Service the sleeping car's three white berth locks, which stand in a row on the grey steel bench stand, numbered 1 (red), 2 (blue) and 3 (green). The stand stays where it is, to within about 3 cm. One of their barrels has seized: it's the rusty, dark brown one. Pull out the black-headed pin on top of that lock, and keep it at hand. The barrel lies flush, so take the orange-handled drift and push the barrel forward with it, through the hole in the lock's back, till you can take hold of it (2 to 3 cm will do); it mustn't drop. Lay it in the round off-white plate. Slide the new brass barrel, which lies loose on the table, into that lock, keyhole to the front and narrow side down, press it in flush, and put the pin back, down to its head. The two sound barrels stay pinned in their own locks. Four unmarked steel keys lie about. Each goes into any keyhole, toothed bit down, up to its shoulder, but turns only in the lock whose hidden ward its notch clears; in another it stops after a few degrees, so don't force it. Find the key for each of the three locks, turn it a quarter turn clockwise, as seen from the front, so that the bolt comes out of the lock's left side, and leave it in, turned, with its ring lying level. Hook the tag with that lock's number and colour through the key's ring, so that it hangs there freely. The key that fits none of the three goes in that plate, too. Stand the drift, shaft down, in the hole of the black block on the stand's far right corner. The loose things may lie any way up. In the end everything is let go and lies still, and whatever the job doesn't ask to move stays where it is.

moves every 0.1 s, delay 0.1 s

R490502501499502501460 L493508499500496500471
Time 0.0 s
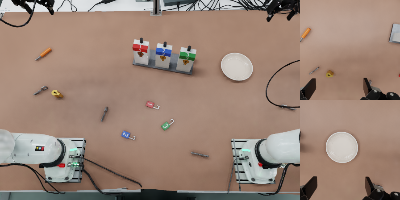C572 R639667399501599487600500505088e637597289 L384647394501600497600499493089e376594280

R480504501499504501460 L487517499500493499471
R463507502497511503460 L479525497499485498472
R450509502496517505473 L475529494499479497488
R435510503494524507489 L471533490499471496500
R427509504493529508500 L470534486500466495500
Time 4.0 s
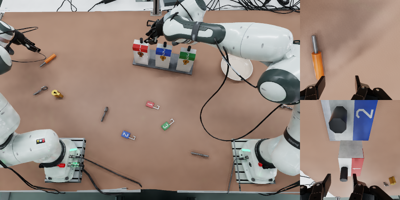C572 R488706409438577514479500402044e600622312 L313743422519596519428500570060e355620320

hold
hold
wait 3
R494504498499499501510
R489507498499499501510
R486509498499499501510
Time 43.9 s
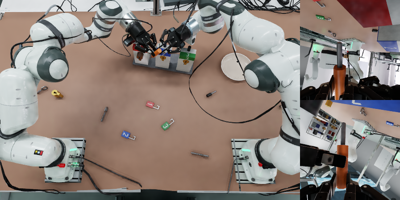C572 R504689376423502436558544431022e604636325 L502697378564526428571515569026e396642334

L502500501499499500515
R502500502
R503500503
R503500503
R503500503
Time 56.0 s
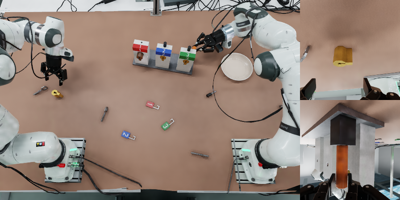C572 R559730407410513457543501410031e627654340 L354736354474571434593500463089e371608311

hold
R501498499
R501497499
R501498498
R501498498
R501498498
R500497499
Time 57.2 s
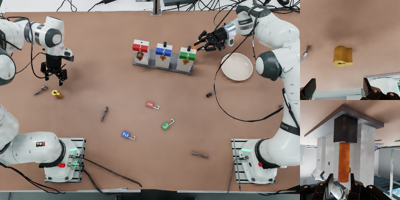C572 R562727409410515458543503410035e628651339 L354736354474571434593500463089e371608311

R513452486509495491527
R495442468517492484526
R479437454523491479513
R462439441526491477500
R451442432527492478500
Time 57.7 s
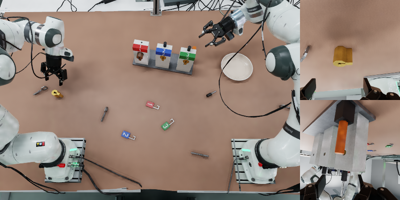C572 R565710405418537455552511415062e626634330 L354736354474571434593500463089e371608311

R446451428526492480500
R446459428525493481500
R444467433524494481500
R441472439523495481500
R435477447524495481500
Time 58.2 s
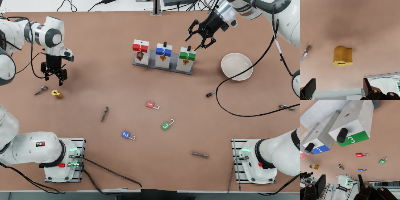C572 R542691384440572466568524430062e618605300 L354736354474571434593500463089e371608311

R430482453524494480500
R425492463525494479500
R422500473526494479500
R421511487526494479500
R421519500527494478500
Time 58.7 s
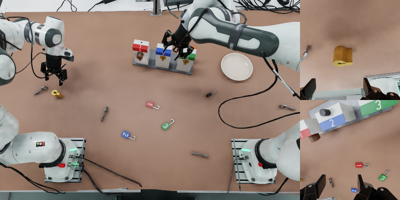C572 R515685366467594492583525450062e615599284 L354736354474571434593500463089e371608311

R424531517527494478500
R425541529527494477500
R432549539526495478500
R440553544526496478500
R454552546525497480500
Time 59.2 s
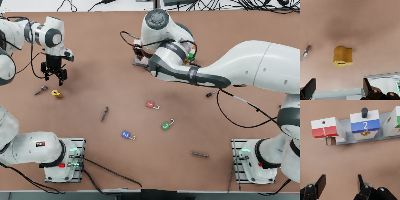C572 R490694369492596526594515471062e595609286 L354736354474571434593500463089e371608311

R463549546524497481500
R474544543520499484500
R482541541516500487500
R489535536511502492500
R495532532508503495500
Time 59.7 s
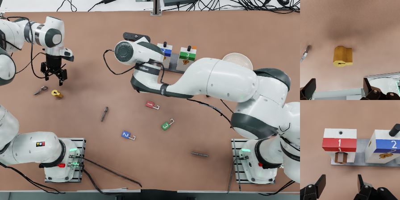C572 R479712383508587549598502482062e576628290 L354736354474571434593500463089e371608311

R498526526505504497500
R499522521503504499500
R498514515502504500500
R498509511502503500500
R497506507502503500500
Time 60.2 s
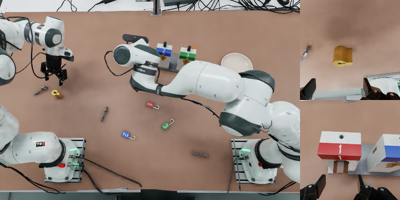C572 R479720390511584552598499481062e572637293 L354736354474571434593500463089e371608311

R497505505502503500500
R497506504502503500500
R498506504502503500500
R499506503501503500500
R500505502
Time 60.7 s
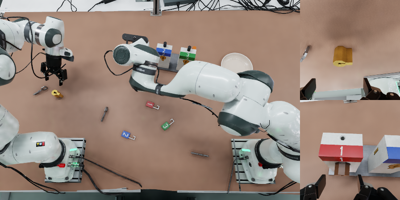C572 R479721391511584553598499481062e571638294 L354736354474571434593500463089e371608311

R500502501
hold
R501498498
R501498497
R501499497
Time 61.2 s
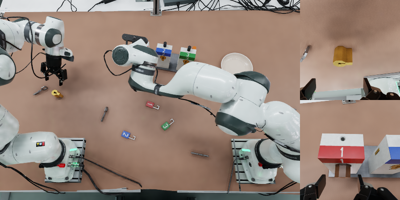C572 R478722392512583554598499479062e570640294 L354736354474571434593500463089e371608311

R501500497
R501500497
R501500498
R502500498
R502500498
R501500498
R501500498
R501500498
R501500498
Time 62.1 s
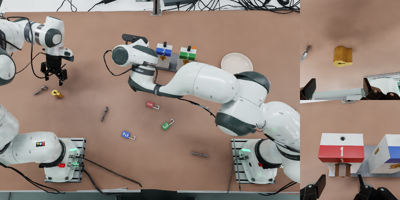C572 R478722392512584554598499479062e570640294 L354736354474571434593500463089e371608311

R502500499
R502500499
R502500499
R502506503500500500510
R502512506500500500510
R501515508501500500509
R499516510
R497516511
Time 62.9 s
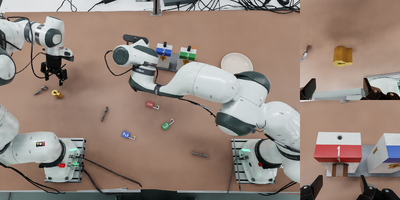C572 R480723392514584553598498478072e570640294 L354736354474571434593500463089e371608311

R495516512
R495516512
R494513512
R494512512
R494512513
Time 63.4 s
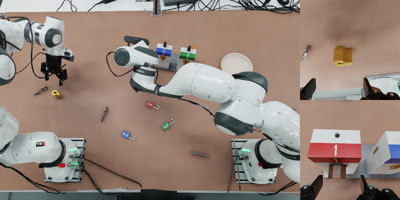C572 R481727393514584553598497478072e570642295 L354736354474571434593500463089e371608311

R493511512
R492510511
R492508510
R491506509501500503500
R491505509501500503500
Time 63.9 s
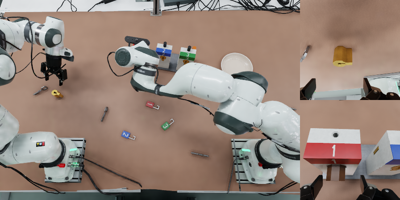C572 R481728394515584553597497478072e570643295 L354736354474571434593500463089e371608311

R491505509501500503460
R492505508501500502460
R493505506501500502460
R495503503500500501460
R498502500500500500460
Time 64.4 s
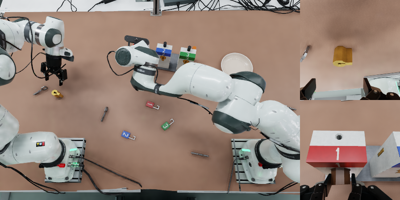C572 R480729396513583554598500478038e569645296 L354736354474571434593500463089e371608311

R500501500499500500463
R500501500500500500464
R500501500500500500464
hold
hold
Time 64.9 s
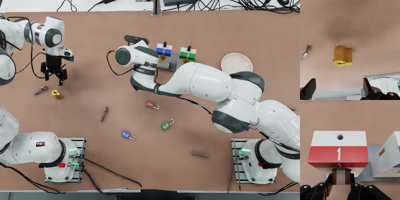C572 R479729396512583554597500478036e569645297 L354736354474571434593500463089e371608311

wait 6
R498501492
R497501484
R495501477
R494501469
R495496458498501498490
R496490447496502497490
R512471442488509494490
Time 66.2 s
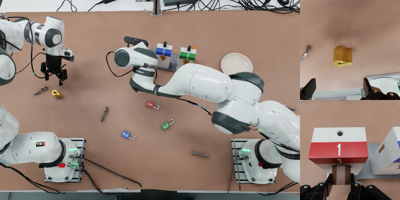C572 R478730393513583553597500476036e569645296 L354736354474571434593500463089e371608311

R531452447481516492490
R556435463475521492490
R569426478473522495490
R578430490472519498490
R584437494472517500490
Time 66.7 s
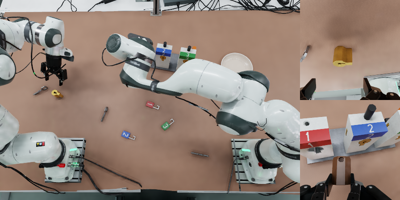C572 R491715378529592527588485455036e572639296 L354736354474571434593500463089e371608311

R587446495473515502490
R589452492474514503490
R592460491475513505490
R595465489476512507490
R598472488476511509490
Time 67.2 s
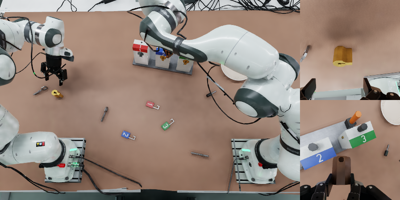C572 R522697383527596492577473442036e587628305 L354736354474571434593500463089e371608311

R599477487477511510490
R600484487478511512490
R599490488479511514490
R597498489480511516490
R595504490481511517490
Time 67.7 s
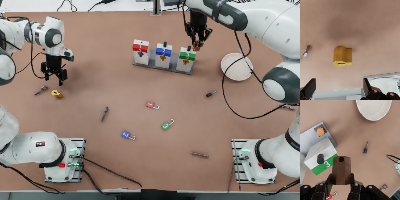C572 R557692388510593464571468437036e606617310 L354736354474571434593500463089e371608311

R592511491482511519490
R588517492484512520490
R584523493486512522490
R580528495487512523490
R574535497489512525490
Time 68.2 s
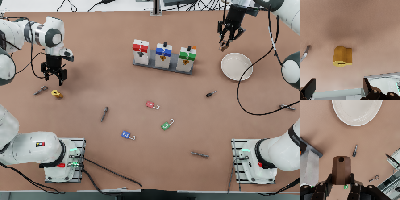C572 R593700392482584448566471430036e623615315 L354736354474571434593500463089e371608311

R570541499490513526490
R563547501492513527490
R557550502494513528490
R546550502496512527490
R538547503498512526490
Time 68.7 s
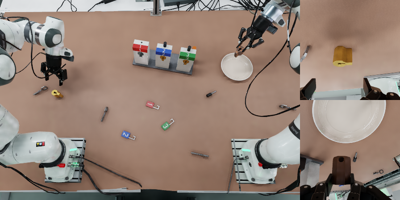C572 R621719395447567448558484420036e639625326 L354736354474571434593500463089e371608311

R527542504500510522490
R519538504501508519490
R509531503502504514490
R503527502502502510490
R498519501502500506490
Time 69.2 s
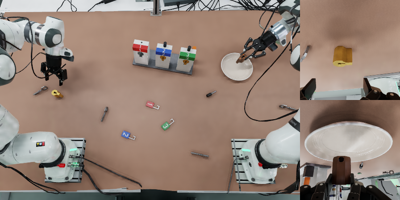C572 R634739397427553457549496413036e651639334 L354736354474571434593500463089e371608311

R495514501501499504490
R495510501502499503490
R495508501502499502490
R497507500
R497507499
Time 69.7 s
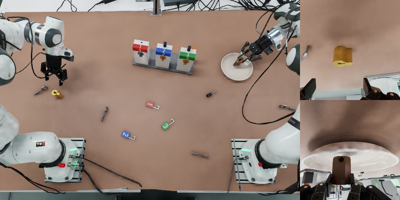C572 R634748397426551456549498413036e653646336 L354736354474571434593500463089e371608311

R498505498
R498504498
R498502498
R498502498
R497502498501500502514
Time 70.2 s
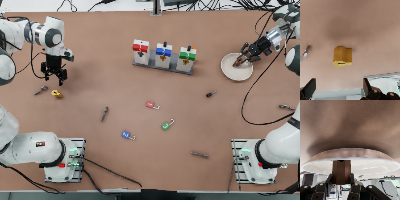C572 R634750397425551457549498413036e654648337 L354736354474571434593500463089e371608311

R497502498501500502513
R497502498501500502513
R497501498501500502508
R498498499
R499495500e495497500
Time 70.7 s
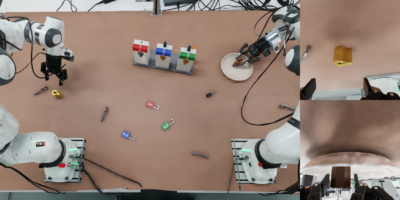C572 R633752397425550457549499413048e654649337 L354736354474571434593500463089e371608311

R500494500e495496500
R501494499
R501495497
R499495497
R499496497
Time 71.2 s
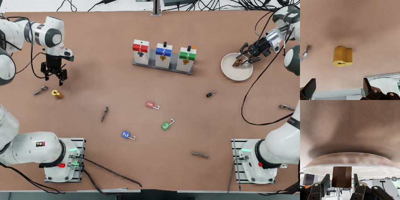C572 R633751398424550458549501413048e653649337 L354736354474571434593500463089e371608311

R499497498
R499498498
hold
hold
hold
